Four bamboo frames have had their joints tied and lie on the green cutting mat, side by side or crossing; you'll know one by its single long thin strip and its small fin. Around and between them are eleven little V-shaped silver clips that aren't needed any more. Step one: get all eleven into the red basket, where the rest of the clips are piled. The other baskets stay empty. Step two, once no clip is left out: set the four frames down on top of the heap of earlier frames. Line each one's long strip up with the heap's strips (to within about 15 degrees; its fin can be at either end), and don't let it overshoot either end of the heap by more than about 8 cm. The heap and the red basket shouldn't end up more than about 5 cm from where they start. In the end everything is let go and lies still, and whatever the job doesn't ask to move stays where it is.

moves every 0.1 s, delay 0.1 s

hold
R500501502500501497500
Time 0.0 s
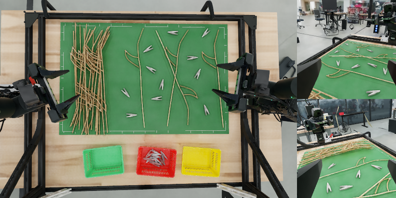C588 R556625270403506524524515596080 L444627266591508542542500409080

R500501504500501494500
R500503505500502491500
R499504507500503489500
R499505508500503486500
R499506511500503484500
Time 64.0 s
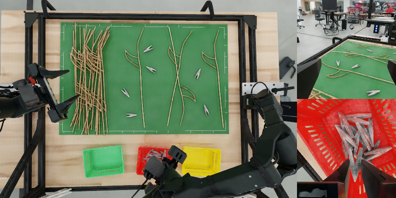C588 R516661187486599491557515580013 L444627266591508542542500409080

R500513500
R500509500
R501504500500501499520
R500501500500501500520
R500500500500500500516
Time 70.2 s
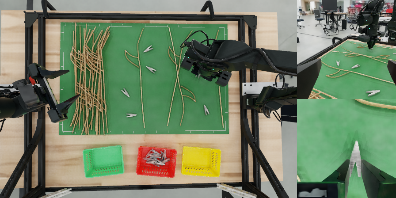C588 R558667281502600497590497457013 L444627266591508542542500409080

R499491500
R499496501
hold
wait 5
R496499498501498500490
R486497493501490501490
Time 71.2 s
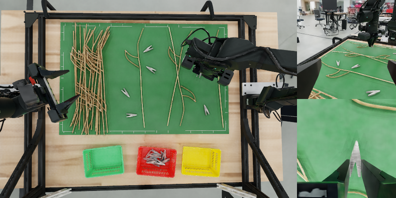C588 R557665281502600497590497457013 L444627266591508542542500409080

R473494486501479502490
R461492477501469503490
R452490464502461503490
R446489452503455504490
R445488439503450505490
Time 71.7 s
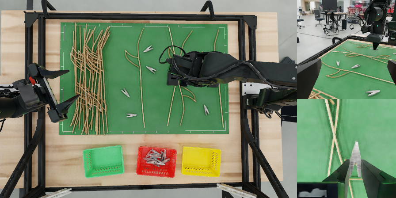C588 R537661267498600500599502512013 L444627266591508542542500409080

R449488425503447505490
R456489414503446505490
R465490408503446506490
R476492406503448506490
R487493408502452505490
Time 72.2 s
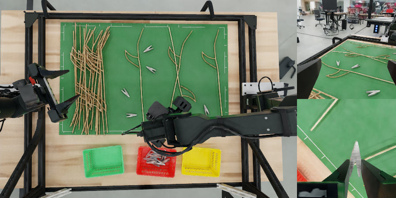C588 R517657224489599497548508587013 L444627266591508542542500409080

R497494416502458505490
R504496429502465504490
R506498447502474503490
R505499469501485502490
R502500488500494501490
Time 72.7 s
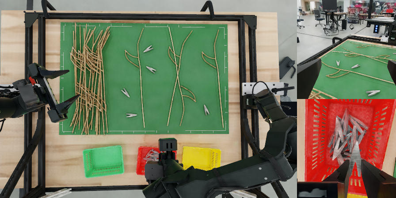C588 R518655192487599492494507600013 L444627266591508542542500409080

hold
hold
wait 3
L501498500498500501500
L502495499495500501500
L503492499492500501500
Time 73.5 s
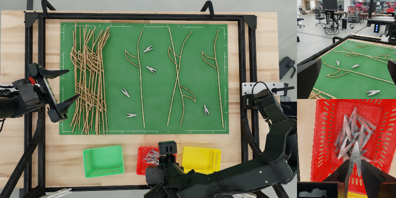C588 R518655191487599492494507600013 L445626266590510542543497410080

L505491499490500502500
L507489499488500503500
L510487498486500503500
L513487498484499504500
L515487499481498505500
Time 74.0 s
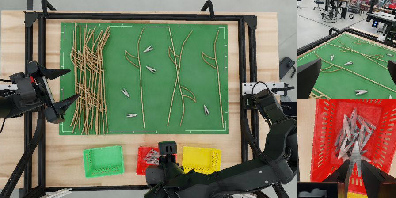C588 R518655191487599492494507600013 L449620265589523539544479412080

L518488499479497505500
L522489499478496505500
L526491499476494506500
L529493501475492507500
L532497502474490507500
